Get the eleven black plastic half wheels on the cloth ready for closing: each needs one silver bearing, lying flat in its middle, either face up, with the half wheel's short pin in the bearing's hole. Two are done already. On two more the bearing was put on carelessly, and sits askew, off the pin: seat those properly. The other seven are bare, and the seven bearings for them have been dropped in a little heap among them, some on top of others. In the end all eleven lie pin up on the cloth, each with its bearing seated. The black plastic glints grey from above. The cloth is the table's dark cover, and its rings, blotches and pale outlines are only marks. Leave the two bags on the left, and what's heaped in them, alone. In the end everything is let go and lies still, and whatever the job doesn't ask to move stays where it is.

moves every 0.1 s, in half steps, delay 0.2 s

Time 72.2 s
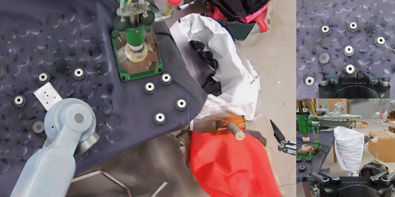C577 R581774311457529586590500545103e647748162 L445793308482596523579500561021e433697207

L460498489
L468500491
L468502494
L463502491
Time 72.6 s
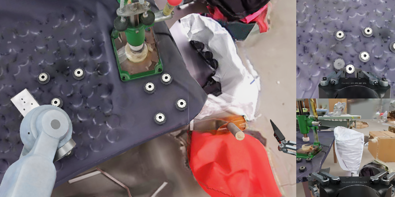C577 R581774311457529586590500545103e647748162 L435793306482596523579500561021e431696203

L472502492
L483502494
L486506496
L489510495e499484502
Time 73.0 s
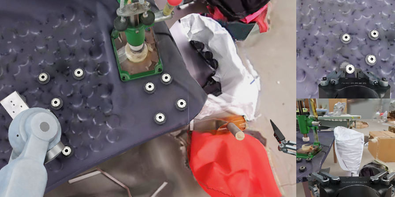C577 R581774311457529586590500545103e647748162 L430794304482595523579500561021e431695201

L487514494e498484503
L486508496
L491506499
L497510501
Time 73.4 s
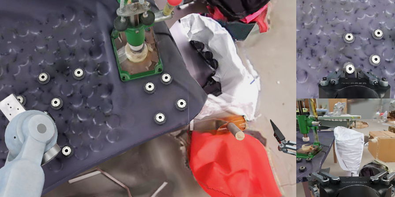C577 R581774311457529586590500545103e647748162 L428796303482596523579500561021e431694202

L497508501
L500506500
hold
hold
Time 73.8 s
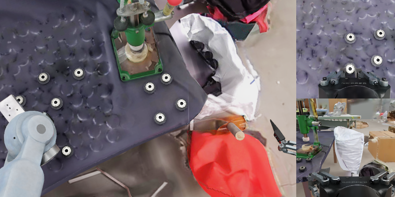C577 R581774311457529586590500545103e647748162 L428797303482596523579500561021e431694202

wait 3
L500504500
L500504500
L500504500
hold
L500504500e500484504
Le499482506
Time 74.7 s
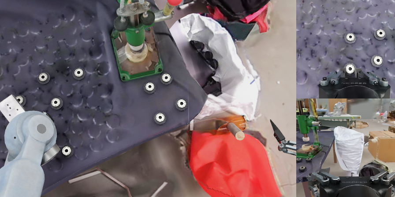C577 R581774311457529586590500545103e647748162 L428798304482596523579500561021e431694202

hold
L498500499
L500502500
hold
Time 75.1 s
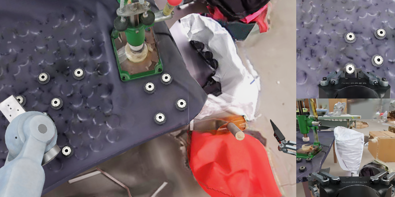C577 R581774311457529586590500545103e647748162 L428798304482596523579500561021e431692203

hold
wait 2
L500500500500500500514
L500500500500500500507
hold
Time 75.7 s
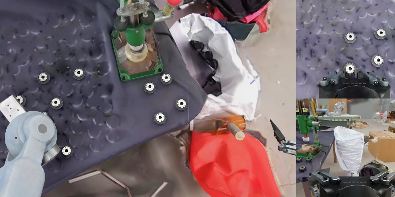C577 R581774311457529586590500545103e647748162 L428799303482596523579500561027e431692203

hold
hold
hold
L500488500
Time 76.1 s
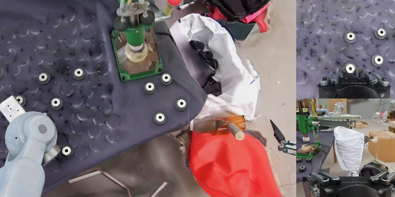C577 R581774311457529586590500545103e647748162 L428799303482596523579500561028e431692203

L501478498
L503472483500506507500
L507472469499510513500
L516486456496512514500
L517496454497512512500
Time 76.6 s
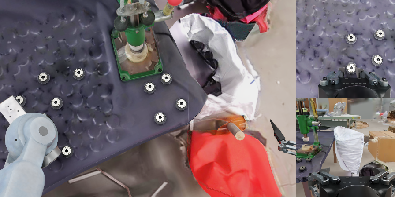C577 R581774311457529586590500545103e647748162 L428794300478595524580504559028e430690200

L511502467499508506500
L510502473499506506500
L508500472497506508500e497486486
L510502469497508508500e497484486
